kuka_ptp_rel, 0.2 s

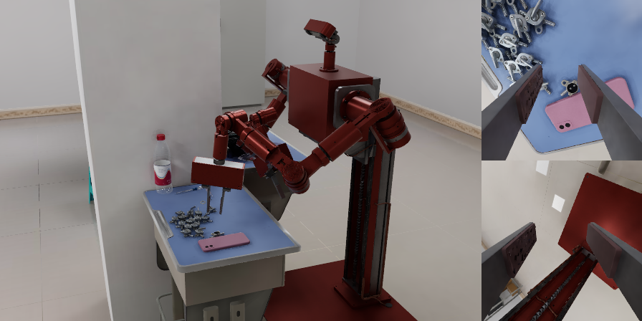R joints 130 -95 23 113 56 -91 -107, 152 12 31, -22 54 -81, 31 -75 -59, 53. L joints -144 -93 145 -81 -45 105 54, 477 153 82, 6 -13 -99, -89 43 -11, 35. Camera 943 1677 830, -32 -88 -34, -94 34 0

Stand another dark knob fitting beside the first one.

L: PTP_REL {A1 0.34, A2 3.03, A3 -0.26, A4 -1.36, A5 -0.23, A6 0.15, A7 2.59}
L: GRIP(34.8)
